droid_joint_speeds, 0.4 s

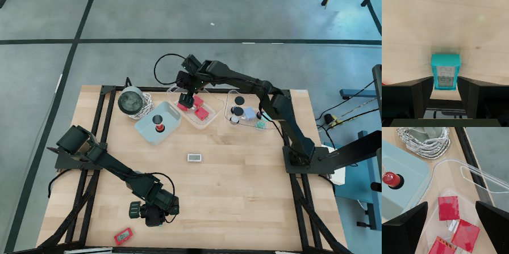R joints -28 137 129 -50 -8 -13, 272 59 129, 13 52 -85, 97 -25 0, 63. L joints -28 112 64 -24 25 51, -255 153 20, -50 -4 -86, 10 -100 -1, 33. Camera -264 23 935, 41 0 -91, 2 -100 1

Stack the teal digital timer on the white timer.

[0.00, 0.00, 0.00, 0.00, 0.00, 0.00, 0.20, 0.00, -0.09, 0.07, -0.16, 0.00, 0.00, 1.00]
